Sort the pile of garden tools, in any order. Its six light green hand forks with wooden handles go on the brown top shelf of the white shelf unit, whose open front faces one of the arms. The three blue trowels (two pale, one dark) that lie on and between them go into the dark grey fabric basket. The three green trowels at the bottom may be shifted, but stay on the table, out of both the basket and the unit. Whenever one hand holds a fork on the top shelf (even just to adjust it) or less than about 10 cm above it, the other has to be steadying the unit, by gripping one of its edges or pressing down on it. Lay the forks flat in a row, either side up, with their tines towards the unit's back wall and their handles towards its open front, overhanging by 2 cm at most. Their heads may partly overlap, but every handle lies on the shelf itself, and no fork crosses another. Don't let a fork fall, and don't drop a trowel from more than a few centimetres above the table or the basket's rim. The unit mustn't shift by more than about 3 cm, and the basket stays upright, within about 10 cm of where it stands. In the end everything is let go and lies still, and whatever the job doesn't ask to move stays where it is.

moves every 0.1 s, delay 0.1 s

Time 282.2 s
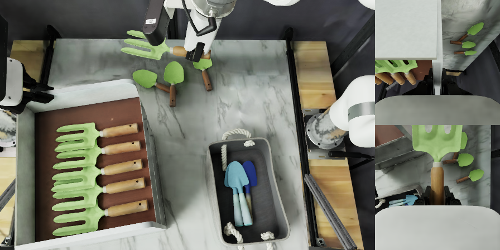C570 R499643344481598501489499401021 L420653323563577511482500598011

R466487449500488503490
R465502446501489503490
R467517446501489501490
R467523448500490501490
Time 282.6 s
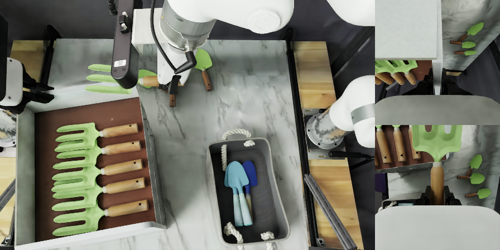C570 R484639321476597498507499400021 L420653323563577511482500598011

R463528462505491502490
R459530474509491503490
R463527502514495502490
R467522529519499502490
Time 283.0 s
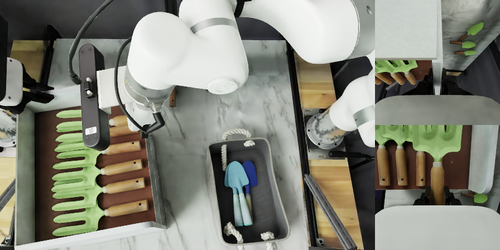C570 R468650309472596505519511402021 L420653323563577511482500598011

R475519523512500502490
R483521512504500501490
R490519508
R494519505
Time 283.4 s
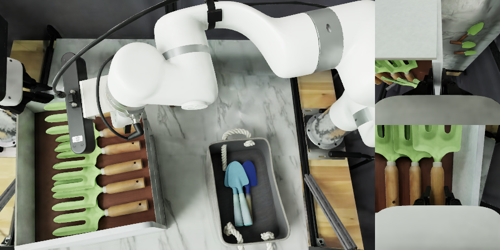C570 R458658317469593519519526405021 L420653323563577511482500598011

R497515502
R499513502
R500507501500500500514
R501503501500500499511
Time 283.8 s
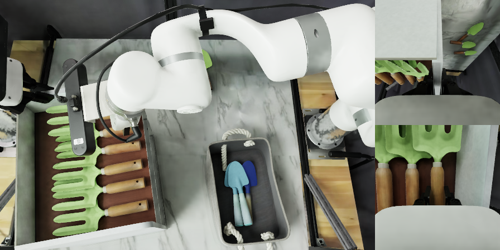C570 R457664317470593519519526405021 L420653323563577511482500598011

R500500501500500500509
hold
hold
hold
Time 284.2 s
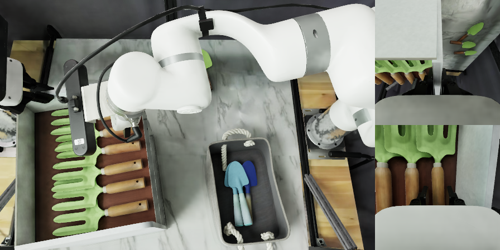C570 R457665317470593519520526405031 L420653323563577511482500598011

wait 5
R501487499 L500500500500500500535
R502475498 L500500500500500500535
R515468500 L495491499500500500528
R529469503 L490483498500500500510
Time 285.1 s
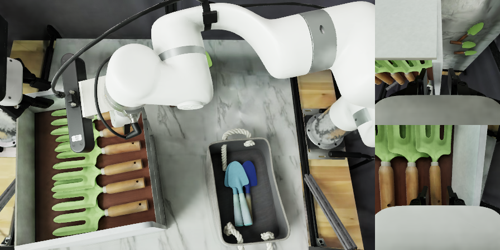C570 R459658318470594519519526405031 L420652323563577512482500598040

R548476507 L488475497
R560485510 L486472497
R560489510 L483468495
R554490509 L481467494
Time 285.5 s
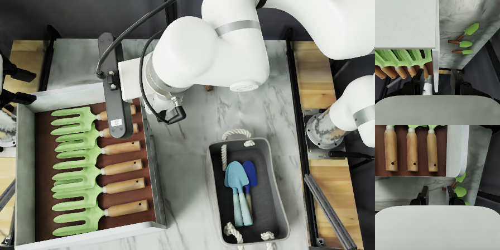C570 R479649321469593519519526405031 L414643322562577513481499598045

R538494506 L481468494
R523496503 L482470494
R510500501 L488478494
R503500500 L493486495
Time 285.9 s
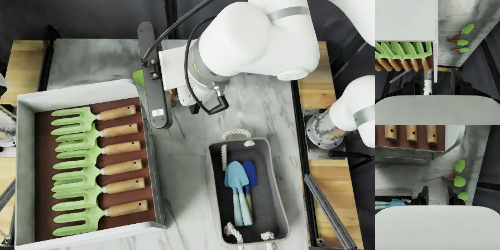C570 R493646324469593519519526405031 L406631321563577512481499598045

L496494498
L499498499
hold
hold
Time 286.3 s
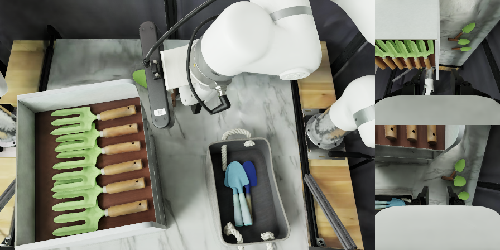C570 R493646324470593519519526405031 L404629320563577512482500598045

hold
hold
hold
hold
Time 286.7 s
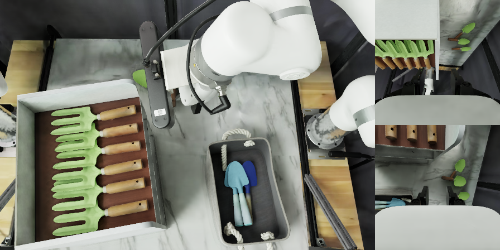C570 R493646324470593519519526405031 L404629320563577512482500598045

hold
hold
hold
hold
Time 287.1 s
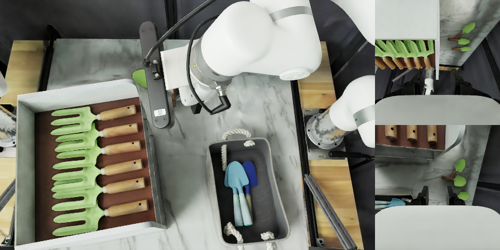C570 R493647324470593519519526405031 L404629320563577512482500598045

hold
hold
hold
hold
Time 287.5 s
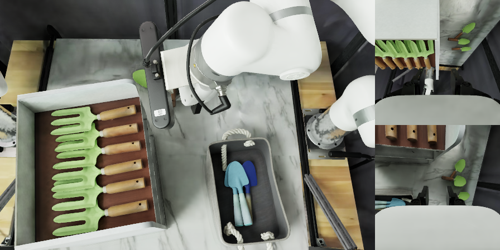C570 R493647324470593519519526405031 L404629320563577512482500598045

done
